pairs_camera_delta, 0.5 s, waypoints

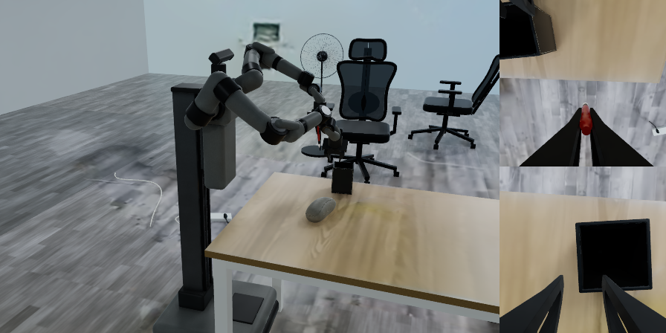R 368 -32 2059, 11 70 70, 96 10 -25, 39. L 312 -158 2159, -2 97 23, -95 -9 30, 8. Base. Camera 830, 0 -94 -34

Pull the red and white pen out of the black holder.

R: position x=+0 y=-7 z=+6 rotation rx=+0.5 ry=-0.8 rz=-1.0 grip=+1 | L: grip=-5 | base forward=+0 left=+0 turn_left=-0.1
